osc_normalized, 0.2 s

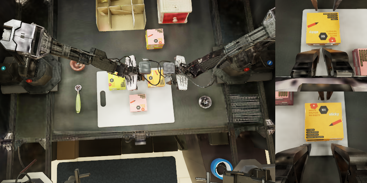R -60 -144 41, 2 52 -85, 100 -1 1, 40. L -49 -29 39, 0 -61 -80, -100 0 0, 4. Camera -312 13 1002, 20 -1 -98, -5 -100 0

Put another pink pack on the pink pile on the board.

[0.012, -0.011, 0.072, 0.006, 0.000, 0.001, -0.39, 0.019, 0.011, 0.072, -0.005, 0.002, 0.004, 0.89]
